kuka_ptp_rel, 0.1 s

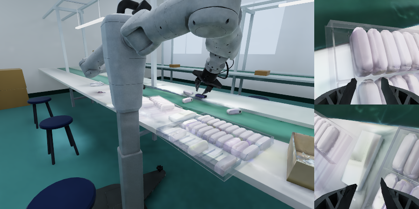R joints -139 12 126 -124 109 46 6, 333 -137 200, 13 59 -80, 55 -71 -44, 33. L joints 137 -55 -146 -105 -20 54 -72, 236 437 118, 51 -43 -74, -16 -90 42, 33. Camera -215 -775 395, 41 86 -31, 90 -43 0

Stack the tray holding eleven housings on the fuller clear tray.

R: PTP_REL {A1 -2.88, A2 5.91, A3 1.21, A4 -2.03, A5 7.29, A6 -6.19, A7 -7.54}
R: GRIP(32.8)
L: PTP_REL {A1 0.19, A2 0.07, A3 0.35, A4 -1.15, A5 0.94, A6 1.61, A7 1.45}
L: GRIP(33.2)
